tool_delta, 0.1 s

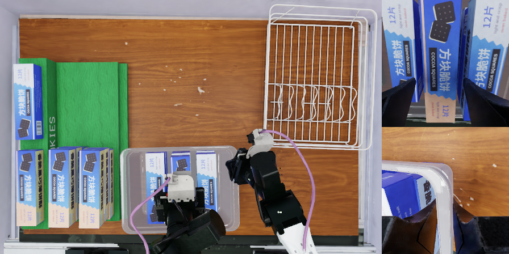R 121 865 -118, -37 82 44, 91 40 2, 17. L -25 788 -202, -2 87 49, 100 0 5, 67. Camera 971, 0 100 -2, 100 0 0

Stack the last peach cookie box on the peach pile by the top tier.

R500500500500500500484 L499497502502499501501
